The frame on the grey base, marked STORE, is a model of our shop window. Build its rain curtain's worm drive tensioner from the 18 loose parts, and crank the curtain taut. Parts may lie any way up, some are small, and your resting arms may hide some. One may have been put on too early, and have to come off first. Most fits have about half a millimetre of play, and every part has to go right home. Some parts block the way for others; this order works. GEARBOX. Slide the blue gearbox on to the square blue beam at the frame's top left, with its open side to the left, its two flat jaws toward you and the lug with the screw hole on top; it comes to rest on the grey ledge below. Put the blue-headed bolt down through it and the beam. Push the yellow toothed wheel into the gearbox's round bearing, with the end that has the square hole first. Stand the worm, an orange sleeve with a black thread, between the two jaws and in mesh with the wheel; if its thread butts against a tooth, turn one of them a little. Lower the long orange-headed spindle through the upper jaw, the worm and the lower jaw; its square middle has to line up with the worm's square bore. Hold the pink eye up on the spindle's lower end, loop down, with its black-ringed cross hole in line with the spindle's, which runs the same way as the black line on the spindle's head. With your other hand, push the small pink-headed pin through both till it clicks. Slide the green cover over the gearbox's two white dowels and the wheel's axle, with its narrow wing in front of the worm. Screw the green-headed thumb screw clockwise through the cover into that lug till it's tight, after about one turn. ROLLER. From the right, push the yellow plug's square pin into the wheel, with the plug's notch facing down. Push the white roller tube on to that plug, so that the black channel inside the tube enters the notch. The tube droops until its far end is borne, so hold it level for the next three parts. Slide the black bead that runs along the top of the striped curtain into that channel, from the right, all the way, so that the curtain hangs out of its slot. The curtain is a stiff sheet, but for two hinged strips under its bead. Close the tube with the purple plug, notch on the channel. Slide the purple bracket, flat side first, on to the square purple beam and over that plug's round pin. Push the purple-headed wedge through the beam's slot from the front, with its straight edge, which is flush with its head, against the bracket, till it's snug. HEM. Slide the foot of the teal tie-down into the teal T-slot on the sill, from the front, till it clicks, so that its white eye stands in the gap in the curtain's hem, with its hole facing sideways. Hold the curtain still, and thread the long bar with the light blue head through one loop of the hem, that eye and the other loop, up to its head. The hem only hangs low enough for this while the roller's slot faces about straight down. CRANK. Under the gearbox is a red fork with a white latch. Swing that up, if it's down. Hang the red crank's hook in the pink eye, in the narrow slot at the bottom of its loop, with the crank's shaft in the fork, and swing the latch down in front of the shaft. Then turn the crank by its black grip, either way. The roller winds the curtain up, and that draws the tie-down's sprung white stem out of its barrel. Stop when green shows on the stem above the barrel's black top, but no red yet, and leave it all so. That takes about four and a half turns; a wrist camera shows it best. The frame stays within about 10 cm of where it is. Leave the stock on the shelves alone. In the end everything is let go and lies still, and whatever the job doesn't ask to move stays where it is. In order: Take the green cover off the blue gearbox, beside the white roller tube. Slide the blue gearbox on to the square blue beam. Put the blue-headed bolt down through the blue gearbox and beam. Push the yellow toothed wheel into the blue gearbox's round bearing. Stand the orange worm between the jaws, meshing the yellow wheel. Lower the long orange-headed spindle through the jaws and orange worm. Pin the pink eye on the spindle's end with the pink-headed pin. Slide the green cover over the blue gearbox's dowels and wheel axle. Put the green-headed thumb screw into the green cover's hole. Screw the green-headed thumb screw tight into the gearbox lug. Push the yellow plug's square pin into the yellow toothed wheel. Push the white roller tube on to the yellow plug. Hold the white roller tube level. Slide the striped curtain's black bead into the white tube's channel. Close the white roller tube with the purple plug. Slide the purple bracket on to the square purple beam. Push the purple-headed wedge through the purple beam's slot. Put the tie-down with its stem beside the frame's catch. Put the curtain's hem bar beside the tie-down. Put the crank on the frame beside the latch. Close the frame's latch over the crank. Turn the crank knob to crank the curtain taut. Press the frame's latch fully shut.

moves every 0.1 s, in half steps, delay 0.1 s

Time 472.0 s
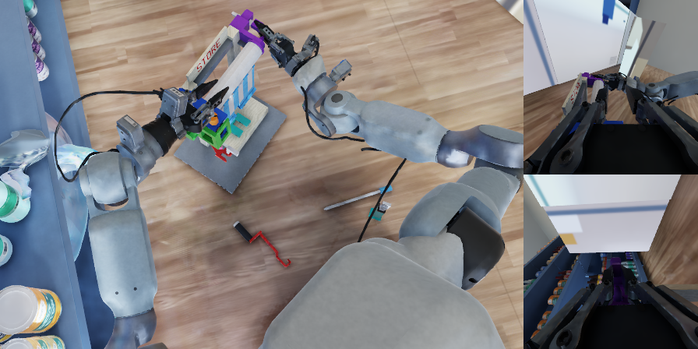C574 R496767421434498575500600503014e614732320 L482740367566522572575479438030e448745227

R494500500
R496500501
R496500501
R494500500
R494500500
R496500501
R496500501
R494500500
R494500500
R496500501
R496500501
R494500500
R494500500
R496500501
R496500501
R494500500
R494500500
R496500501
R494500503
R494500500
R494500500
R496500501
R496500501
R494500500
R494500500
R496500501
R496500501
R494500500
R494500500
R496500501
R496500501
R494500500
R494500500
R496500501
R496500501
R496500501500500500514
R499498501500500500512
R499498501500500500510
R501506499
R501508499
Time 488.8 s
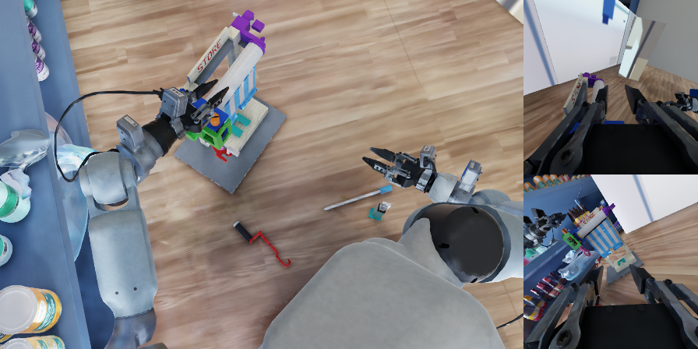C574 R565793345416520550552554566049e649699271 L482740367566522572575479438030e448745227

R538530462506492486500e492510445
R551538458508494482500
R532520481506496489500
R531524474503494489500e493510463
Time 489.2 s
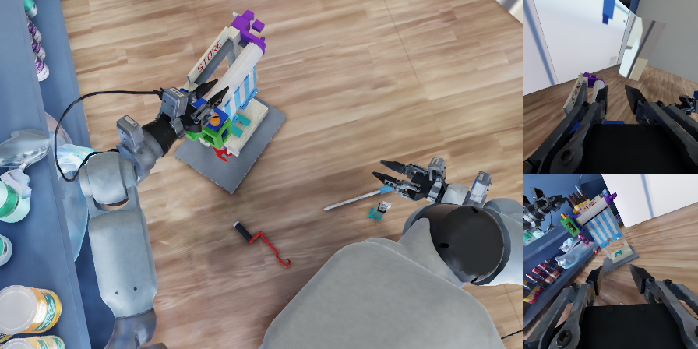C574 R572799338415525547553546571049e648700264 L482740367566522572575479438030e448745227

R537532463508490485500e489514453
R549540462508492482500
R530524483506496489500
R529528478505494487500e488514467
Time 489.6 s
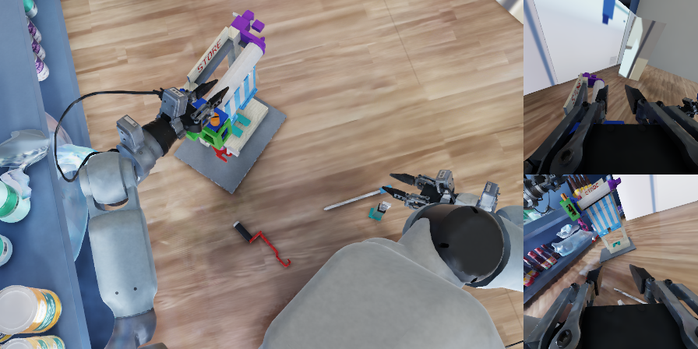C574 R579805331416532543553538576049e646701258 L482740367566522572575479438030e448745227

R535540464508490482500e484518457
R543542467508490479500
R541544470508488479500
R539550469508488476500e487516474
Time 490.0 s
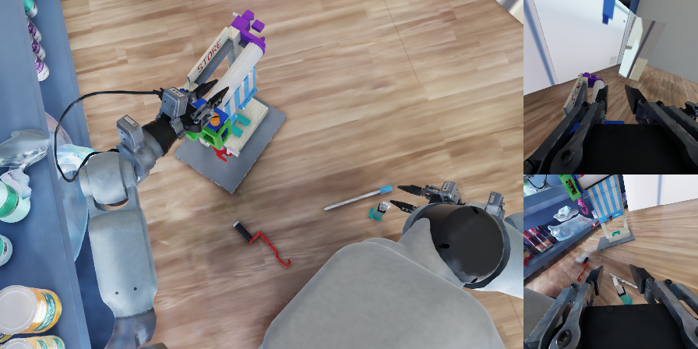C574 R585813324417541538550526582049e645703253 L482740367566522572575479438030e448745227

R533546471506490480500e480522464
R527546482508490479500
R526554484508484473500
R516538491505490482500e489516486
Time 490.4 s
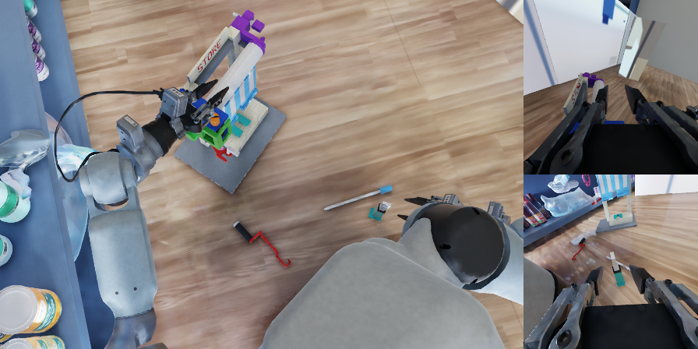C574 R592825317422554532545514588049e642706250 L482740367566522572575479438030e448745227

R507534496503490483500e485522484
R504540502505490482500
R501536507506490483500
R497520503502494490500
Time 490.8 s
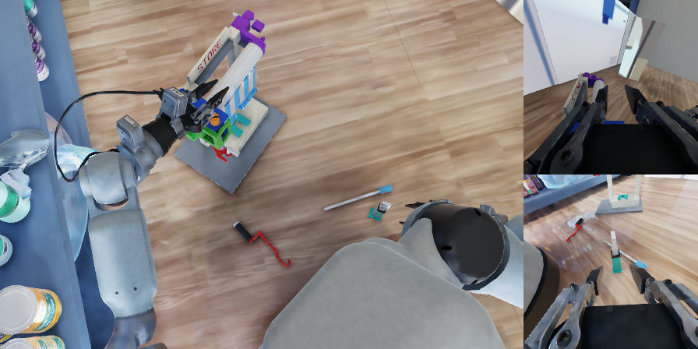C574 R594833316427563528540506591049e641709249 L482740367566522572575479438030e448745227

R493516504500494492500
R493518507502494490500e492514494
R491516508503494492500e489518491
R490512510503496494500
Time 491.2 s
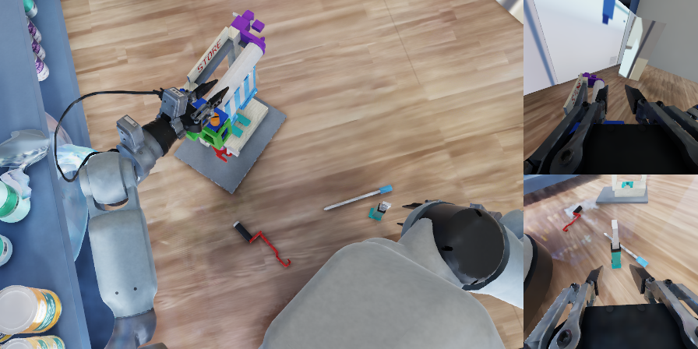C574 R593836316431567525536503593049e640710249 L482740367566522572575479438030e448745227

R493512510502496493500
R494512508500496494500
R493512507500496494500
R494512505502496493500
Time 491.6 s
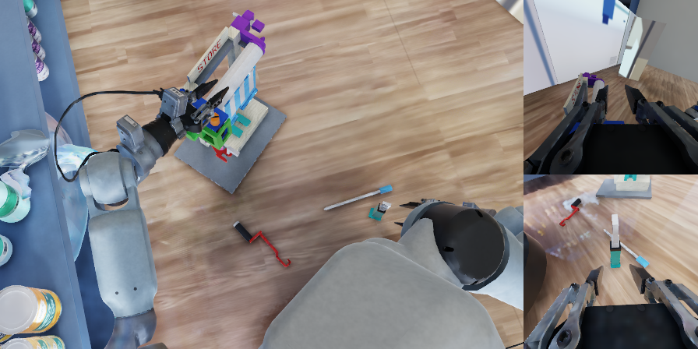C574 R592839318433571524534501594049e639712249 L482740367566522572575479438030e448745227

R494506503
R494500503
hold
hold
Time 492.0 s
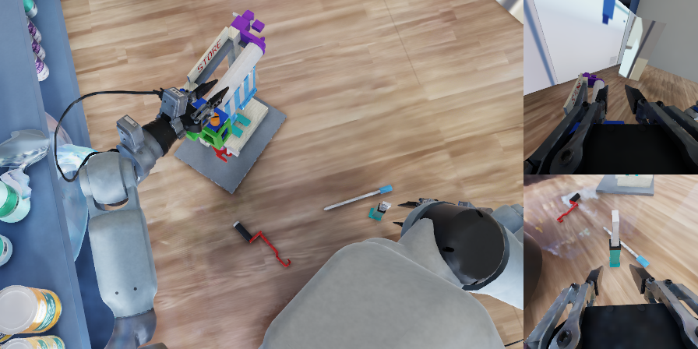C574 R592840318434572524533499594049e639712249 L482740367566522572575479438030e448745227

hold
hold
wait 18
R483516505499500501488
R469528510500500503488
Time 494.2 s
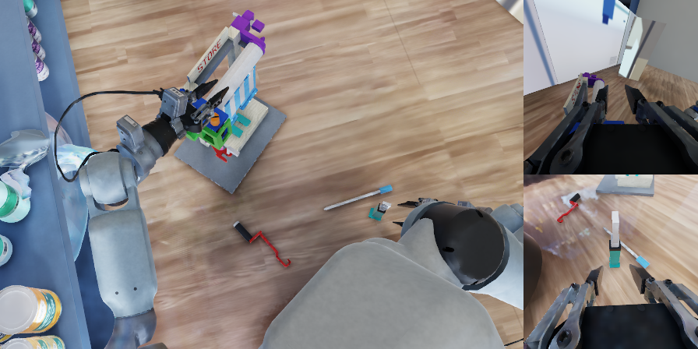C574 R590841318434572523533500594047e639714250 L482740367566522572575479438030e448745227

R466528513500500503491
R476526509
R483524505
R484520504
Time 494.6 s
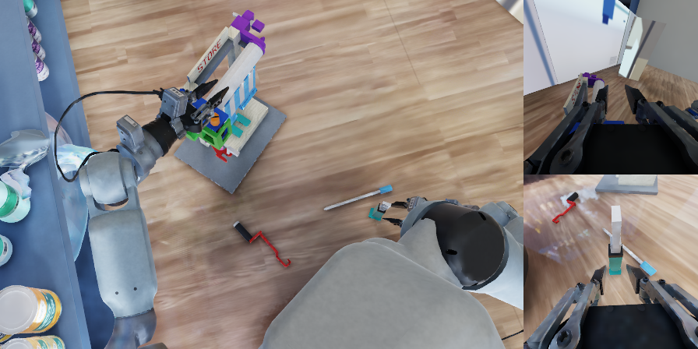C574 R585846320433571523533500594038e637719252 L482740367566522572575479438030e448745227

R493512501
R494508500
R494510500
R490512501
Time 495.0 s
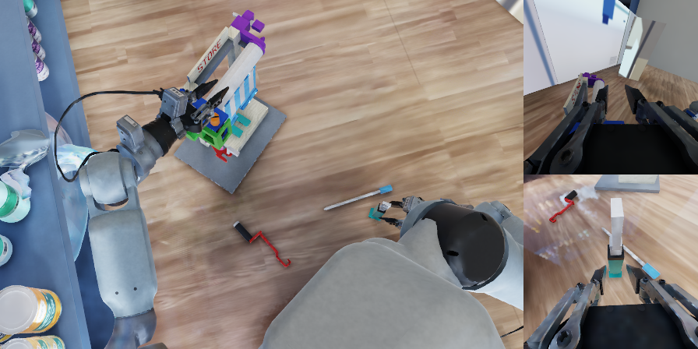C574 R583848321433571523533500594038e636721253 L482740367566522572575479438030e448745227

R490514501
R491514503
R494510500
R499504499
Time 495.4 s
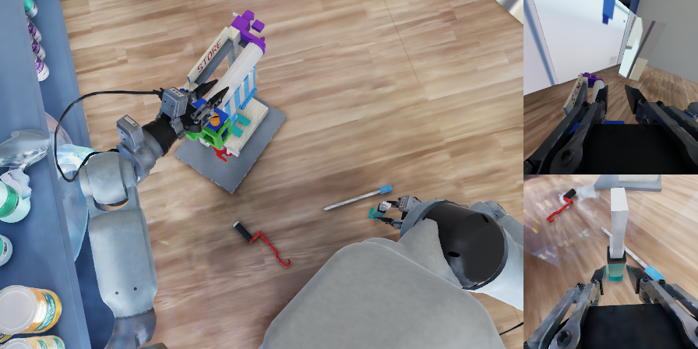C574 R581850322433571523533500594038e635723253 L482740367566522572575479438030e448745227

R503502497
R503502497
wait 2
R501500499500500500462
R501500499500500500462
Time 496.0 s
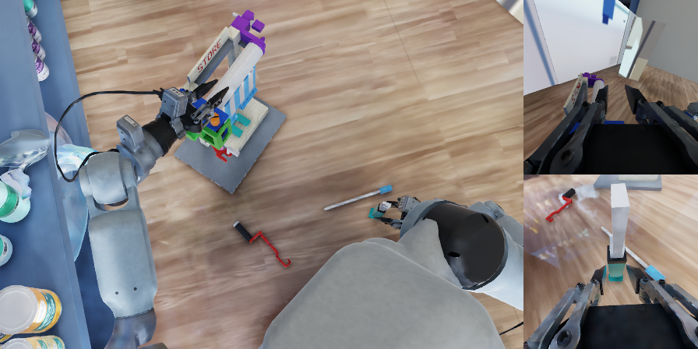C574 R581850322433571523533500594027e634723253 L482740367566522572575479438030e448745227

R500500500500500500473
R500500500500500500479
R500500500500500500479
R500500500500500500479
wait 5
R500486500
R500470500
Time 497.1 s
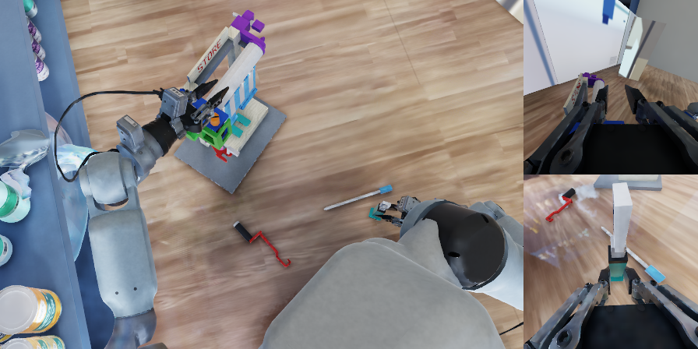C574 R581850321433571523533500594022e635722253 L482740367566522572575479438030e448745227

R500460500
R499458501
R471450519500506500490
R442442538500510500490
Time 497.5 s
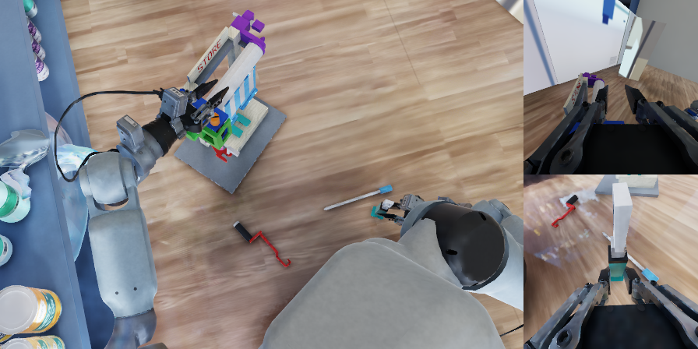C574 R581843322435572524535501594022e637718251 L482740367566522572575479438030e448745227

R424452547503508503490
R428470546503506503490
R435484542
R431486540503504503490
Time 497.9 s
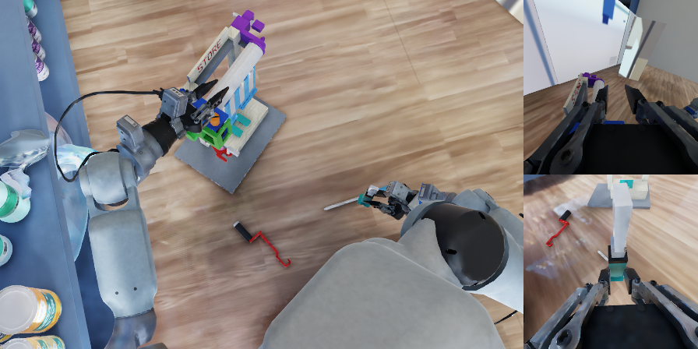C574 R568836330436572528540501592022e636719250 L482740367566522572575479438030e448745227

R431490543
R431492540501504501490
R431494543
R428494543501502501490
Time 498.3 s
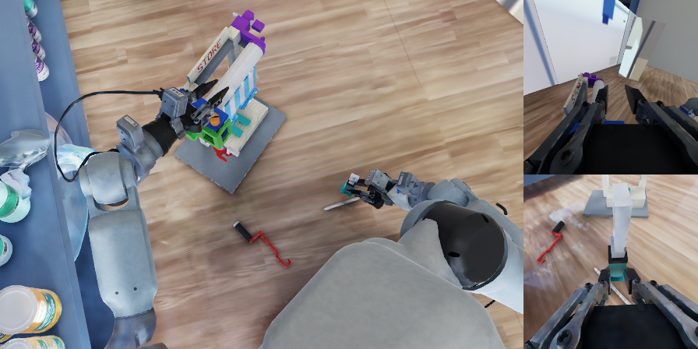C574 R556836338437572530543500590022e633725253 L482740367566522572575479438030e448745227

R431494543501502501490
R431494543501504501490
R432496545
R432496542503502503490e478534535
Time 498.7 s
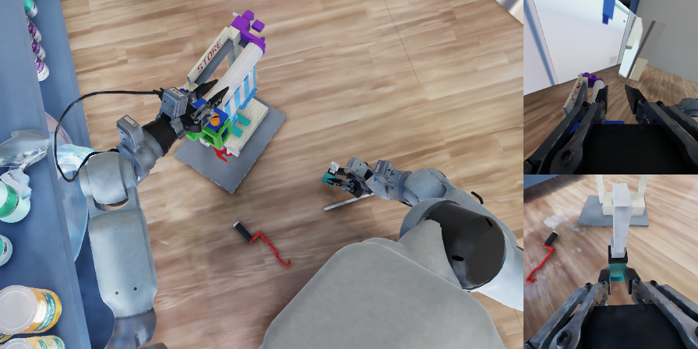C574 R543836346438572531545500589022e628732258 L482740367566522572575479438030e448745227

R432498542
R434502540500504500490
R435500542
R434498540501502501490
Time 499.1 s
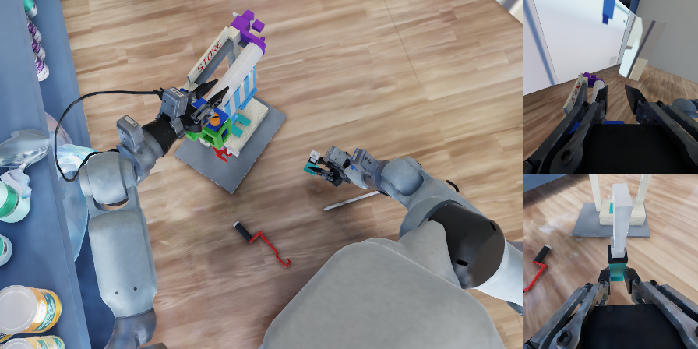C574 R531836354438571533547500588022e622739264 L482740367566522572575479438030e448745227

R435502542501504501490
R435502542
R434502540500504503490
R434502543
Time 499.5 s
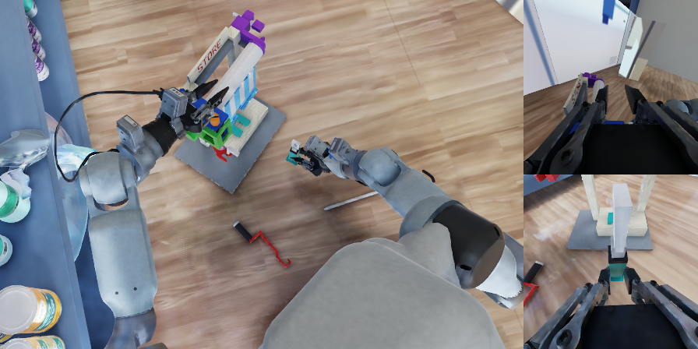C574 R519837362439571535550500587022e614746270 L482740367566522572575479438030e448745227

R436504540500504500490
R436502543
R434502540501504501490
R441502539
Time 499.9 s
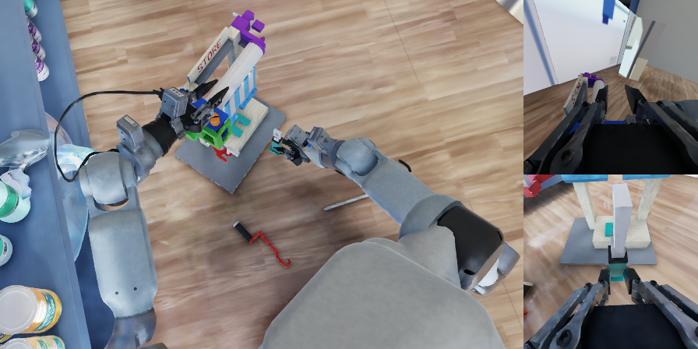C574 R507838370440571537552500585022e606752276 L482740367566522572575479438030e448745227

R461502523e478510529
R471500522500504500490
R472502520
R467498520500504500490
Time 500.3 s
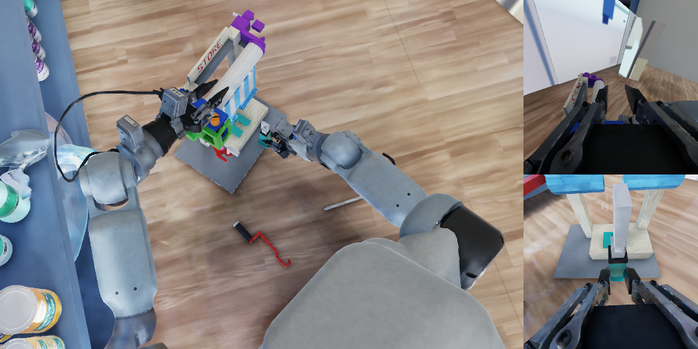C574 R500839374440571538554500584022e600754281 L482740367566522572575479438030e448745227

R474498516
R478498512e492502518
R484500512e497500520
R487500512501502501490
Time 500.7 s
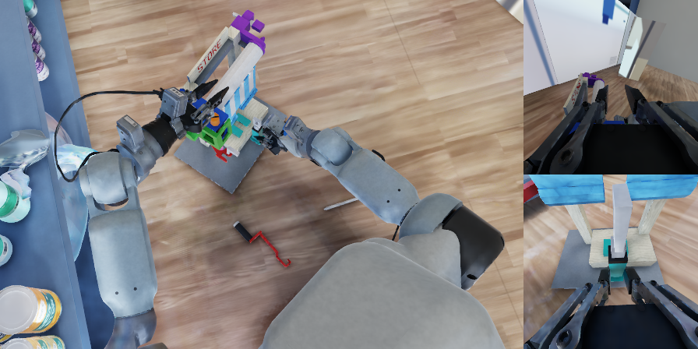C574 R496839376441571539555500584022e597756283 L482740367566522572575479438030e448745227

R486500511
R486500508
R487498509
R493498507
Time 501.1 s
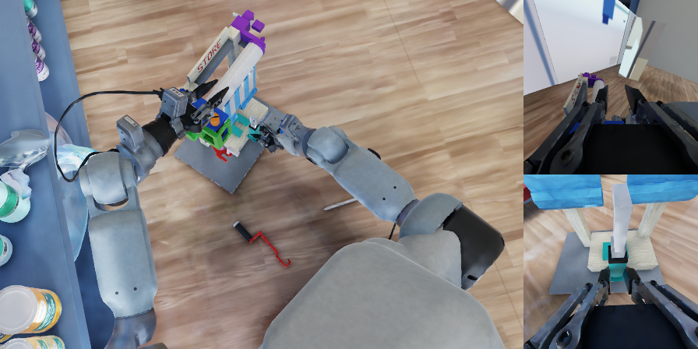C574 R494839378441570539556500583022e595756285 L482740367566522572575479438030e448745227

R494498503e504498510
Re505496509
hold
hold
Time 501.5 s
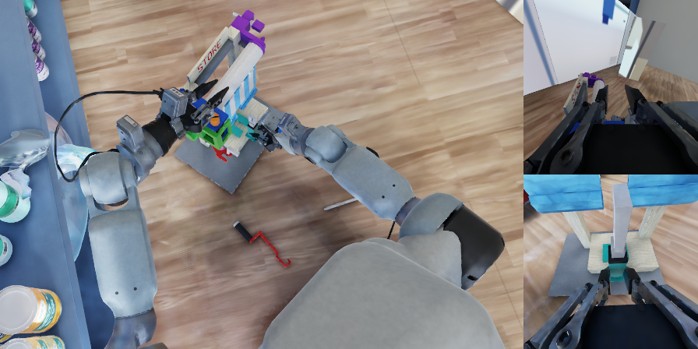C574 R493839378441570539556500583022e595756286 L482740367566522572575479438030e448745227

hold
R497496506501504499490
R494496508501506499490
R490498504
R491500505
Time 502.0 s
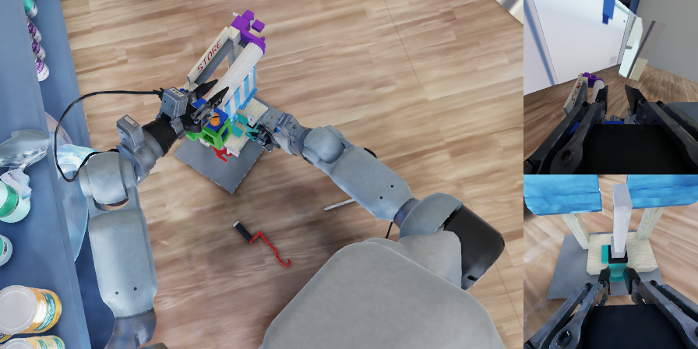C574 R492839379442571541558500582022e594757286 L482740367566522572575479438030e448745227

R496502504
R499504501
R500506500e507496513
R500506500e508494514
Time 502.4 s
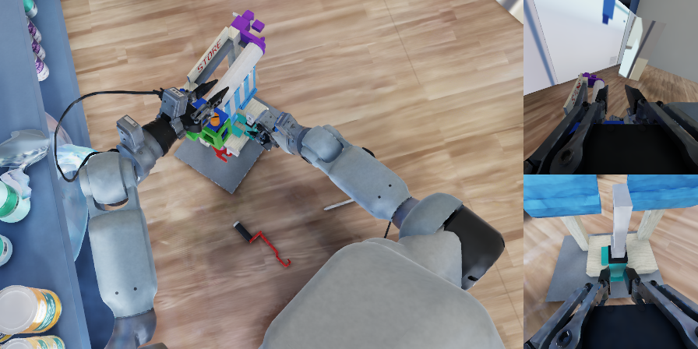C574 R491839380442570542558500581022e593757286 L482740367566522572575479438030e448745227

R496506501
R494504503
R493504504
R493504507
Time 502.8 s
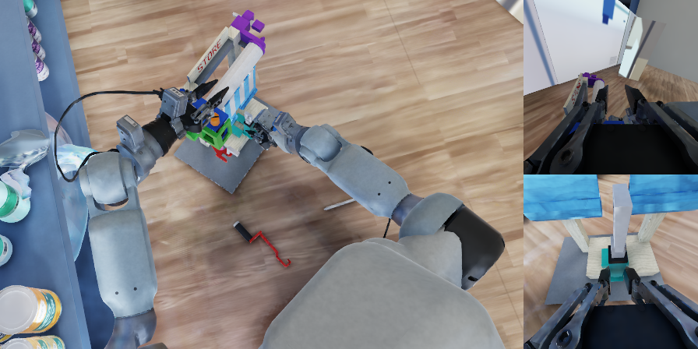C574 R490839381442570541558500582022e593756288 L482740367566522572575479438030e448745227

R491504508
R493504507
R493504507e498498516
R493502507e499498517
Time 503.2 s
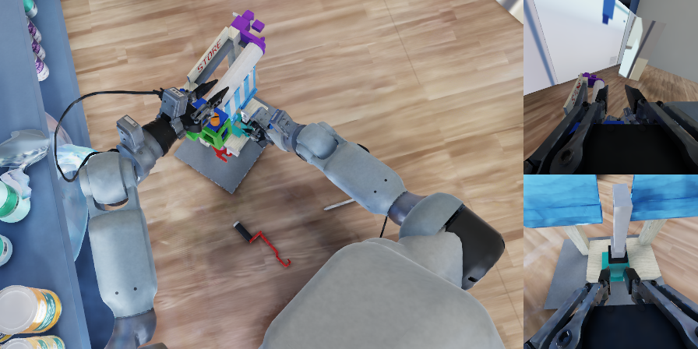C574 R488839382442570541558500581022e592757290 L482740367566522572575479438030e448745227

R497504503
hold
R503502500
R503502500
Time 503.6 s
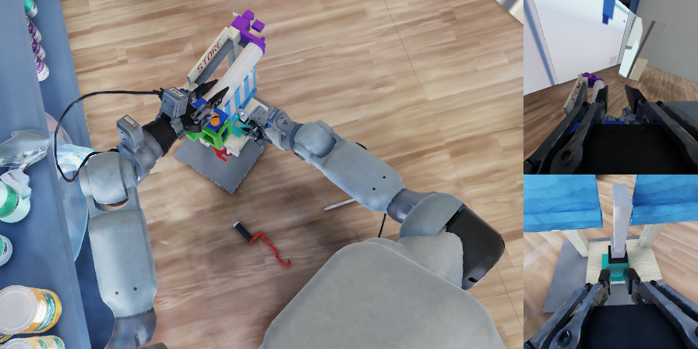C574 R487839383442570541558500582022e591756292 L482740367566522572575479438030e448745227

R503504500
R503502500
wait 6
R497502503
R493502507
R488502508
R487502509
R487502509
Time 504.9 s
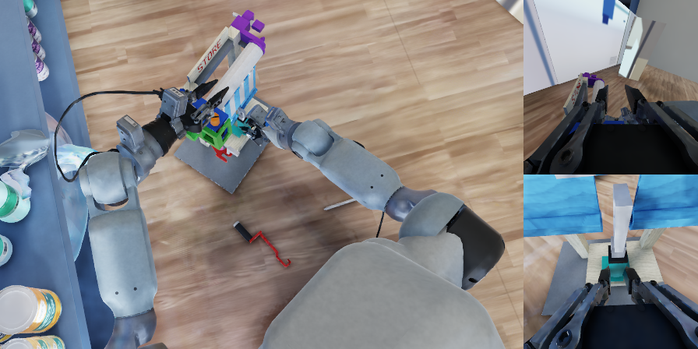C574 R485839384442570541558500582022e590757293 L482740367566522572575479438030e448745227

R488502508
R488502508
R487502509e494498517
R493502507e498498516
